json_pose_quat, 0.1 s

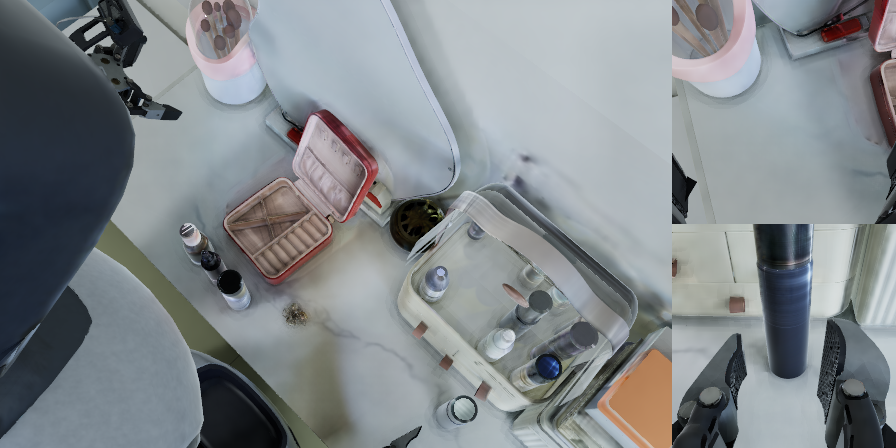R 265 -300 82, 100 3 0, 3 -100 -1, 44. L 353 341 225, 78 -23 -58, -27 -96 1, 121. Camera 149 -224 1021, 26 25 -93, 70 -71 0
{"right": {"position": [0.265, -0.300, 0.082], "rotation": [0.012, -0.707, -0.008, -0.707], "gripper": 0.044}, "left": {"position": [0.353, 0.341, 0.225], "rotation": [0.066, 0.881, -0.121, 0.453], "gripper": 0.121}}

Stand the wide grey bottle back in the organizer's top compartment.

{"right": {"position": [0.275, -0.301, 0.079], "rotation": [0.010, -0.710, -0.006, -0.704], "gripper": 0.056}}
